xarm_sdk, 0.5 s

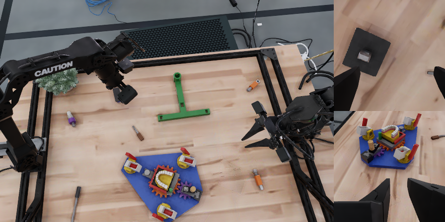R -48 -237 167, -18 82 -55, 98 21 0, 19. L 195 131 108, 1 -19 -98, -81 -58 10, 77. Camera -247 8 884, 41 -3 -91, -10 -99 -2
right.set_servo_cartesian([-48.1, -237.0, 166.7, 179.7, -56.9, 102.6])
right.set_gripper_position(204)
left.set_servo_cartesian([194.6, 131.0, 108.2, 174.0, -9.2, -53.7])
left.set_gripper_position(816)

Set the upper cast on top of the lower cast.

right.set_servo_cartesian([-48.0, -236.9, 166.8, 179.7, -56.9, 102.5])
right.set_gripper_position(195)
left.set_servo_cartesian([231.2, 154.7, 87.4, 180.3, -14.8, -79.7])
left.set_gripper_position(824)
